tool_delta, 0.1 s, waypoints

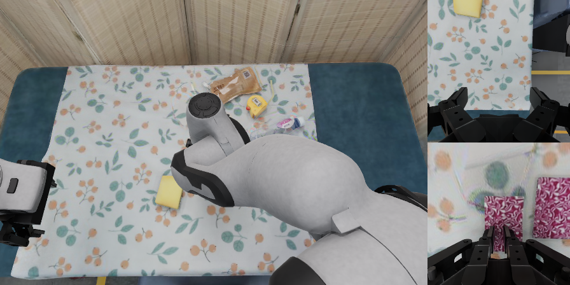R -29 841 307, -1 100 2, 97 1 -23, 14. L -343 564 96, -2 100 0, -4 -1 -100, 85. Camera 863, -1 92 38, 100 1 0

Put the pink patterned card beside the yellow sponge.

R483476502498498501501 L470492504498499501500
